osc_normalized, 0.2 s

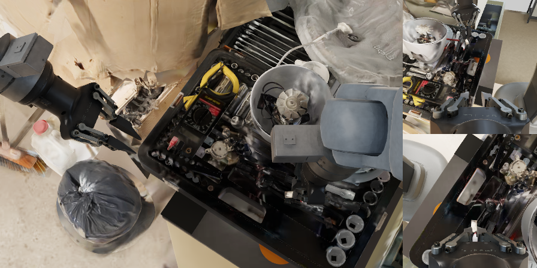R 375 -66 51, -2 9 -100, 95 30 1, 9. L 350 205 141, 0 -69 -72, -100 0 0, 23. Camera 99 15 874, 38 12 -92, 29 -96 0

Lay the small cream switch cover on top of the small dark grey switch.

[0.030, -0.249, -0.049, -0.022, -0.008, 0.157, 0.92, -0.013, 0.037, 0.018, 0.001, -0.001, 0.002, 0.53]
